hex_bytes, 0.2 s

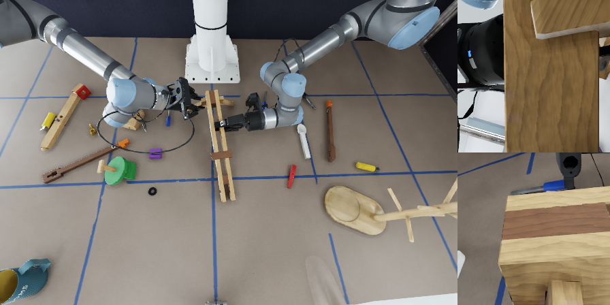R -82 617 494, 64 64 42, 17 42 -89, 34. L -15 601 378, -98 -1 -21, -7 96 28, 45. Camera 703, 4 91 41, 100 -5 0

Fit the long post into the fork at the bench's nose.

7F68005BB8008008009C9800800800800800800F19
